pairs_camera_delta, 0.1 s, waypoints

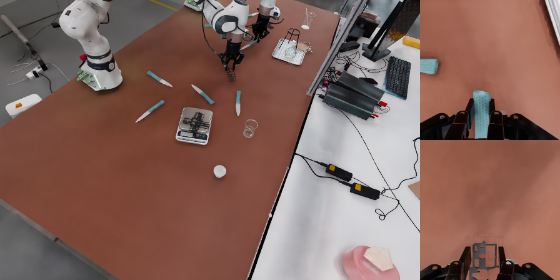R 114 -412 1295, -7 58 81, 98 -11 17, 40. L 317 -672 1519, -10 56 82, 66 65 -37, 23. Camera 848, 8 -59 -81

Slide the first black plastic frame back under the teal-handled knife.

R: position x=+9 y=-45 z=+20 rotation rx=+1.4 ry=-11.0 rz=-14.2 grip=-40 | L: position x=-4 y=-2 z=+1 rotation rx=+1.5 ry=-10.3 rz=-14.2 grip=-23
